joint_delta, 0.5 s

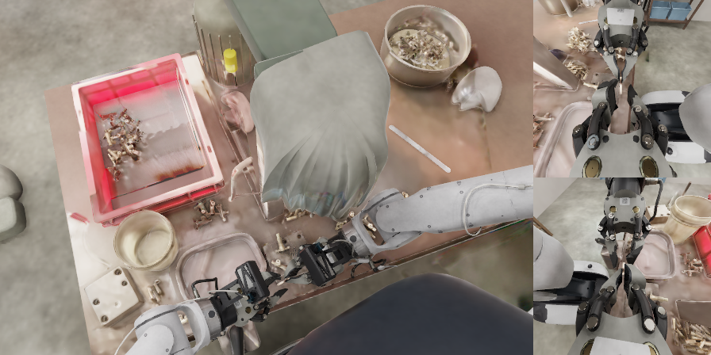R joints 19 -31 -51 -119 -34 -21 -16, 277 -45 140, -1 92 -39, 100 0 0, 2. L joints 51 -39 -26 -115 47 -32 -12, 274 -21 134, 0 -93 -38, -100 -1 1, 16. Camera 203 42 937, 34 -17 -92, -45 -89 0

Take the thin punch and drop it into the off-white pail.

R499499500499500499501498 L500496501503499503497484
